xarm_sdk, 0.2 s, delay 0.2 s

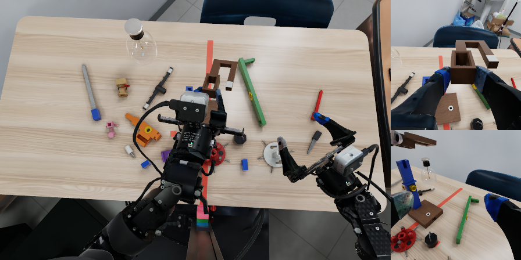R 278 -200 232, 82 58 0, 58 -82 -1, 92. L 333 0 279, 94 -20 -27, -16 -97 16, 28. Camera 143 19 762, 22 1 -98, 6 -100 0
right.set_servo_cartesian([278.3, -200.2, 231.6, -89.1, -89.3, -55.5])
right.set_gripper_position(846)
left.set_servo_cartesian([333.0, -0.5, 278.7, 149.3, -71.6, 19.8])
left.set_gripper_position(256)

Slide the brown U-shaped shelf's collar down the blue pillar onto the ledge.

right.set_servo_cartesian([277.4, -200.4, 229.5, -114.9, -89.4, -29.5])
right.set_gripper_position(849)
left.set_servo_cartesian([335.1, 42.3, 262.2, 182.3, -88.8, -2.2])
left.set_gripper_position(0)
